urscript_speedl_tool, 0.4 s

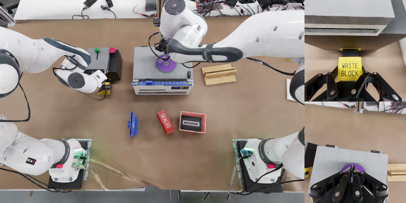R 58 726 537, -2 98 20, 99 0 12, 2. L -337 925 405, 0 95 31, 100 0 -1, 73. Camera 938, -2 95 32, 100 2 0

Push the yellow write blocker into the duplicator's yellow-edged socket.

speedl(in_tool([0.000, 0.000, 0.000, 0.00, 0.00, 0.00]), a=5) # right
rq_move(249) # right
speedl(in_tool([0.030, -0.001, 0.009, -0.01, 0.04, 0.01]), a=5) # left
rq_move(159) # left
